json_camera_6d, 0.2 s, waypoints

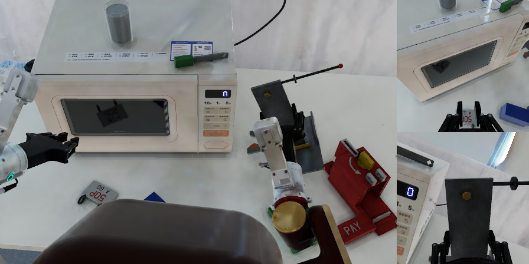R 172 -38 991, 0 -78 62, 92 -24 -31, 61. L -249 16 886, 36 -21 91, 90 34 -28, 20. Camera 939, 0 -63 -78
{"right": {"position": [0.172, -0.038, 0.991], "rotation": [-0.392, -0.575, -0.719, 0.920, -0.242, -0.308], "gripper": 0.061}, "left": {"position": [-0.249, 0.016, 0.886], "rotation": [0.251, -0.918, -0.308, 0.898, 0.340, -0.281], "gripper": 0.020}}

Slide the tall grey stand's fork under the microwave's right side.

{"right": {"position": [0.190, -0.041, 1.004], "rotation": [-0.227, -0.612, -0.758, 0.974, -0.140, -0.179], "gripper": 0.020}, "left": {"position": [-0.249, 0.016, 0.886], "rotation": [0.252, -0.918, -0.307, 0.898, 0.340, -0.280], "gripper": 0.020}}
